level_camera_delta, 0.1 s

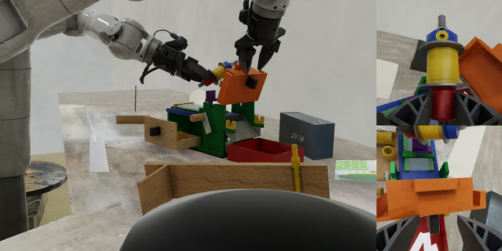R 170 55 1034, -10 83 55, 83 -24 51, 44. L 57 91 1155, 90 43 -8, 11 -40 -91, 26. Camera 294, 0 19 98, 100 0 0

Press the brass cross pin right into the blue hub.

R500500500500500500501 L529510482485480519486
